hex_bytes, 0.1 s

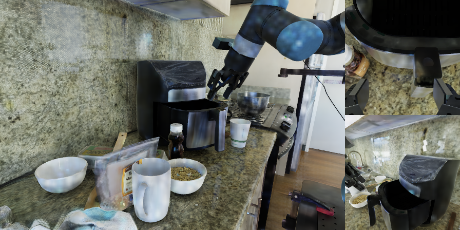R 153 108 680, -28 87 41, 82 0 58, 64. Camera 357, 1 25 97, 100 -2 0

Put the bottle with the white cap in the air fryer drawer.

7FF8068068008008003EA
